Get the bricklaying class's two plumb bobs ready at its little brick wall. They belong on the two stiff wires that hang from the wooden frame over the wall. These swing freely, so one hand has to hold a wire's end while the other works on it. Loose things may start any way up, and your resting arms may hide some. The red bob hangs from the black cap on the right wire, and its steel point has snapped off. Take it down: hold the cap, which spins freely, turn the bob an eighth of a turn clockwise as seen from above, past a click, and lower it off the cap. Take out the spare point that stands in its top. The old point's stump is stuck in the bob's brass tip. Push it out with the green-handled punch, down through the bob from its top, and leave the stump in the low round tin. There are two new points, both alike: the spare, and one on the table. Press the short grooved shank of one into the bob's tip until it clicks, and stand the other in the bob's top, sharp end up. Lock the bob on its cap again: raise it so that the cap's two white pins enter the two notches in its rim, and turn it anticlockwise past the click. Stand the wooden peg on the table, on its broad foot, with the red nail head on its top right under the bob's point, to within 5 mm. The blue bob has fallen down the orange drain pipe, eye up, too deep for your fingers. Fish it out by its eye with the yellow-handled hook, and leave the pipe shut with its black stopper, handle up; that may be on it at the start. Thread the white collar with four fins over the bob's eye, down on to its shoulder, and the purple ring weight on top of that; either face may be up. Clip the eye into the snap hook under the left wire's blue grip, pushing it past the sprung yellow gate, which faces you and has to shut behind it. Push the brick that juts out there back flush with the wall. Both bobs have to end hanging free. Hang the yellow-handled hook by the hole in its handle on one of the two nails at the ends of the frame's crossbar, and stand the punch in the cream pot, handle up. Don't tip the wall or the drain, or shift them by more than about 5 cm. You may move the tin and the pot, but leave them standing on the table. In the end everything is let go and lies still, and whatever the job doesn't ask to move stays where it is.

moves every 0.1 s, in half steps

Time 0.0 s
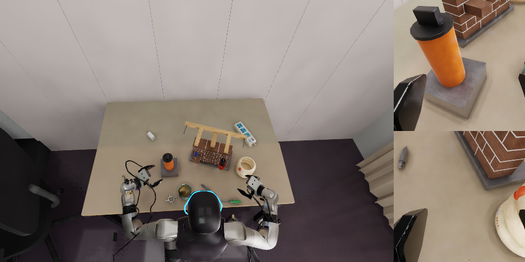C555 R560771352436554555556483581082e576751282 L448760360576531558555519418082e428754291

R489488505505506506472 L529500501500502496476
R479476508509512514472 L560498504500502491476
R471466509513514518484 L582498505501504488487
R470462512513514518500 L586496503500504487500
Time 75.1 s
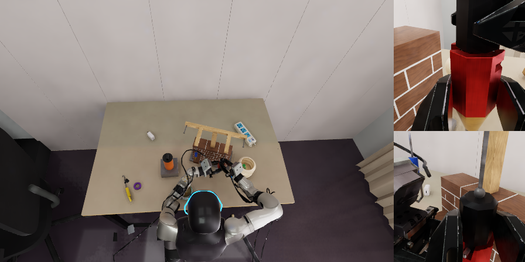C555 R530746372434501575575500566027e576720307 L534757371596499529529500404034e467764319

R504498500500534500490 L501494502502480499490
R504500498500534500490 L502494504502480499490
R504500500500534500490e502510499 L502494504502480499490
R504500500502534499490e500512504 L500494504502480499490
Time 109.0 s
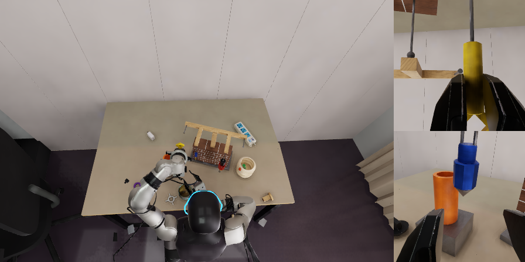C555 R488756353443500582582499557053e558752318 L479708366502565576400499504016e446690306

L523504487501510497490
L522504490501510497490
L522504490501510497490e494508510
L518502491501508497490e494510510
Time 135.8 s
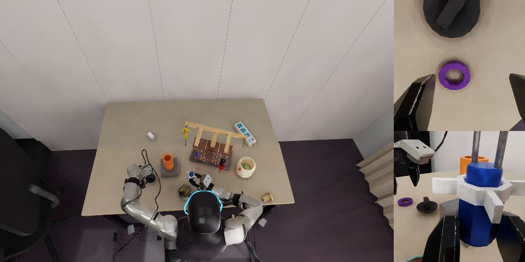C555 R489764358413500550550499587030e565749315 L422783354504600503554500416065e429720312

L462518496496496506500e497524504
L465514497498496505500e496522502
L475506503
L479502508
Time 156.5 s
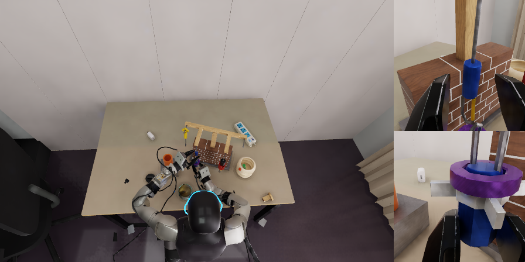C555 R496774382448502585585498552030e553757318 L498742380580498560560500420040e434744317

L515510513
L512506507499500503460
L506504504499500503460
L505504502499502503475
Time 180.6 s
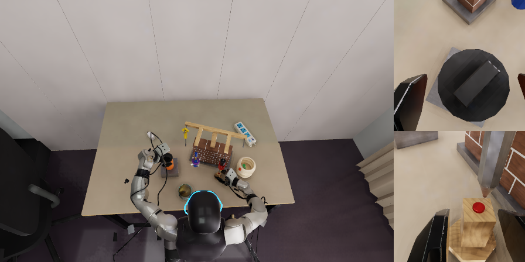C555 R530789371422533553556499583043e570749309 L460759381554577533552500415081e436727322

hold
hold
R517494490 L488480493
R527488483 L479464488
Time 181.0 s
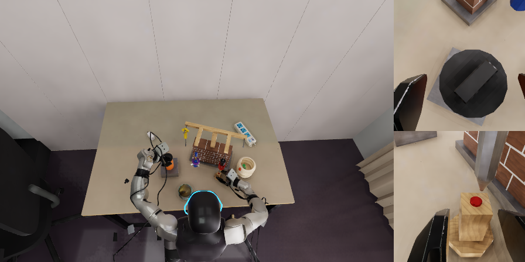C555 R532789370423534553556498583043e571748308 L459756381555577534552501415081e436726321

R528482480 L475460485
R513482489 L484478490
R512482492 L485484492
R512484492 L485484492
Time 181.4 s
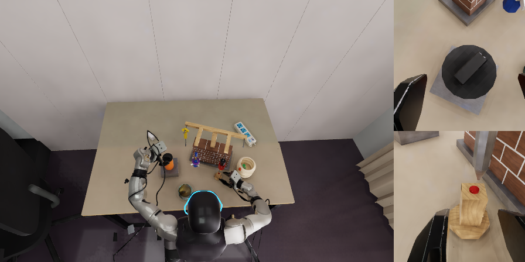C555 R536787367422534553556498583043e573746306 L457751379555576533551500414081e435723320

R516486492 L485482492
R513486494 L486486494
R512488497 L488488494
R511488495 L488488494
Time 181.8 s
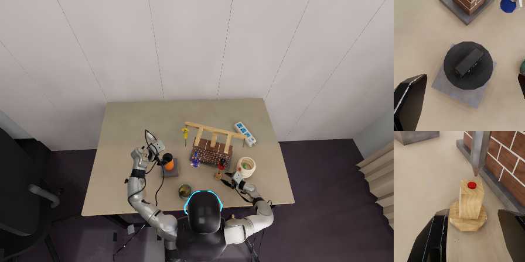C555 R538786366422534553556498583043e575745304 L455748378555576533551500414081e434722319

R511488495 L488488494
R512488497 L488488494
R506490499 L489494496
R504492500 L492498497
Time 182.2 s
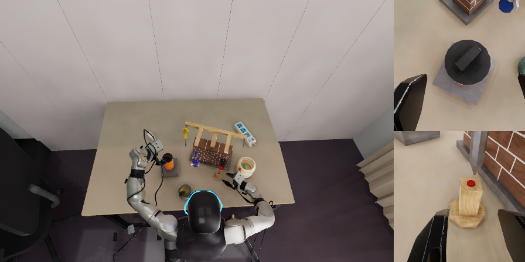C555 R539785365422534553556499583043e575744303 L454746377555576533552500414081e434721319

R503494501 L496502500
R502494504
R502496504
R502496504
R502496504
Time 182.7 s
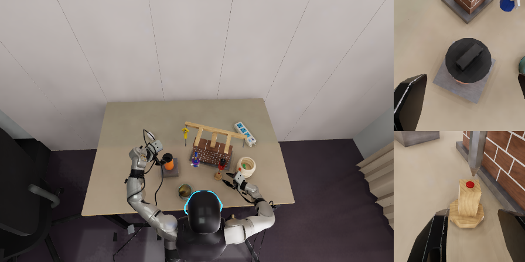C555 R539784365422533553556498583043e576744303 L453746377555577533552500414081e434721319

hold
hold
hold
hold
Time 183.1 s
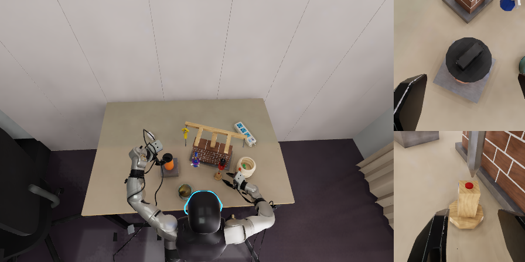C555 R540784365422533553556498583043e576744303 L453746377555577533552500415081e434721319

hold
hold
hold
hold
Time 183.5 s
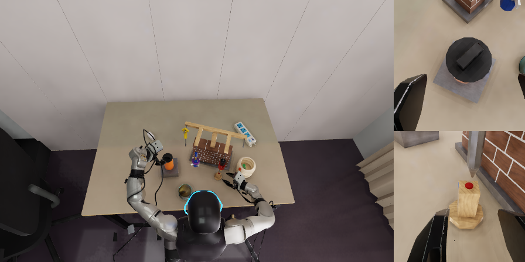C555 R540784365422533553556498583043e576744303 L453746377555577533552500415081e434721319

hold
hold
hold
hold
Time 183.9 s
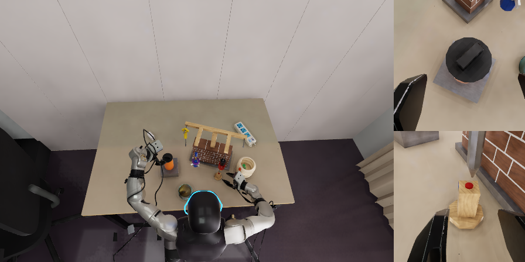C555 R540784365422533553556498583043e576744303 L453746377555577533552500415081e434721319

done
